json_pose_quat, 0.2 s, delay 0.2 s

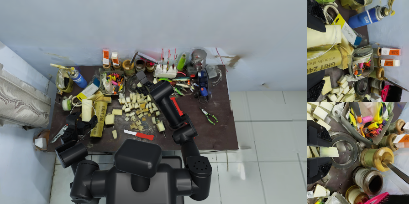R 570 34 84, 47 35 -81, 59 -80 0, 22. L 371 349 147, 79 -17 -58, -22 -98 -2, 82. Camera 75 -44 1257, 31 -1 -95, -1 -100 0
{"right": {"position": [0.570, 0.034, 0.084], "rotation": [0.097, -0.903, -0.298, -0.293], "gripper": 0.022}, "left": {"position": [0.371, 0.349, 0.147], "rotation": [0.043, 0.884, -0.102, 0.454], "gripper": 0.082}}

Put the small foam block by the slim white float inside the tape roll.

{"right": {"position": [0.577, 0.038, 0.083], "rotation": [0.096, -0.904, -0.298, -0.292], "gripper": 0.000}}
